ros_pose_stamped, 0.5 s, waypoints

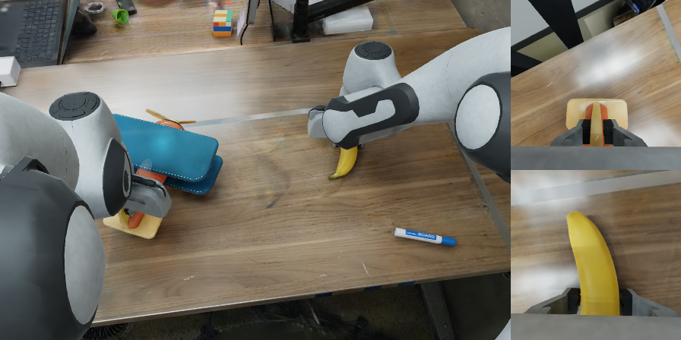R 642 -257 19, 0 0 -100, -13 -99 0, 41. L 467 243 129, -1 0 -100, 44 90 -1, 13. Camera 5 57 882, 56 -8 -82, -14 -99 0
right_pose: {position: {x: 0.6417, y: -0.2568, z: 0.0186}, orientation: {x: 0.998, y: -0.065, z: -0.001, w: 0.000}}
right_gripper: {position: 0.0414}
left_pose: {position: {x: 0.4671, y: 0.2429, z: 0.1293}, orientation: {x: -0.223, y: -0.975, z: 0.002, w: 0.003}}
left_gripper: {position: 0.0132}

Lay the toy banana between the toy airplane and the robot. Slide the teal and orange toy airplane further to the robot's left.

right_pose: {position: {x: 0.6419, y: -0.2572, z: 0.0201}, orientation: {x: 0.998, y: -0.065, z: -0.001, w: 0.001}}
right_gripper: {position: 0.0324}
left_gripper: {position: 0.0000}
